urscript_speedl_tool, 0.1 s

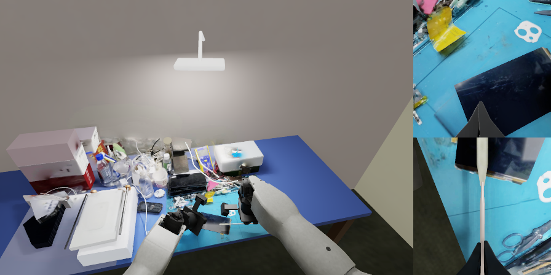R 155 758 463, 1 100 0, 1 0 100, 3. L -25 777 494, 45 70 55, 78 -1 -62, 0. Base. Camera 807, 0 59 81, 100 1 0

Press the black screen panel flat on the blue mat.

speedl(in_tool([0.090, -0.026, -0.003, 0.00, 0.14, -0.09]), a=5) # right
rq_move(255) # right
speedl(in_tool([-0.006, -0.063, -0.156, 0.07, 0.08, -0.09]), a=5) # left
rq_move(255) # left
set_base([0.000, 0.000, 0.00])
